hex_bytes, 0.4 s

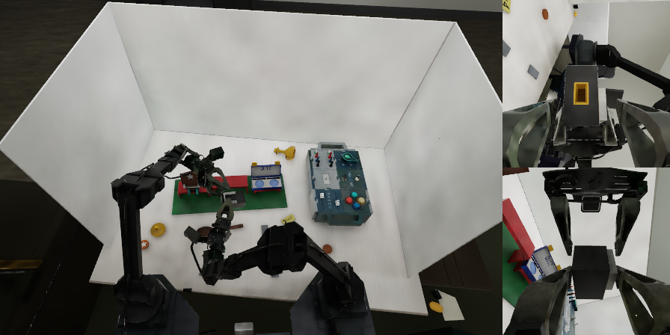R -74 834 432, 15 -9 98, 16 -98 -11, 51. L -82 825 478, 76 20 -62, 16 -98 -11, 66. Camera 1059, 0 82 57, 100 -1 0

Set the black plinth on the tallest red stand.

7FC7FE800800800800DA17FE7F7896800800800001
